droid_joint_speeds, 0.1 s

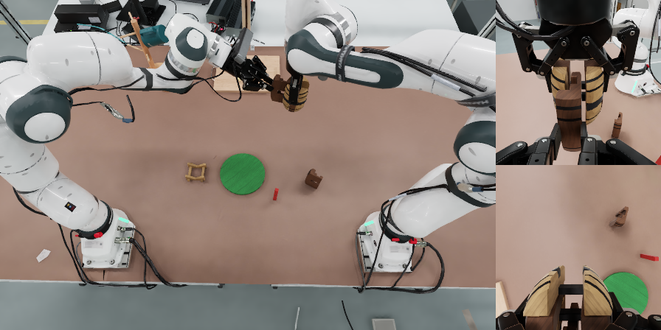R joints 41 -7 4 -112 -2 102 150, 359 -169 369, -2 -8 -100, -97 24 0, 83. L joints -32 10 -17 -109 -69 135 100, 386 -83 379, -18 -84 -52, -98 22 0, 26. Camera -281 -27 1123, 44 2 -90, 2 -100 -1

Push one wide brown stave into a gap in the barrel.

[0.00, 0.00, 0.00, 0.00, 0.00, 0.00, 0.00, 0.51, 0.00, 0.00, 0.00, 0.00, 0.00, 0.00, 0.00, 1.00]
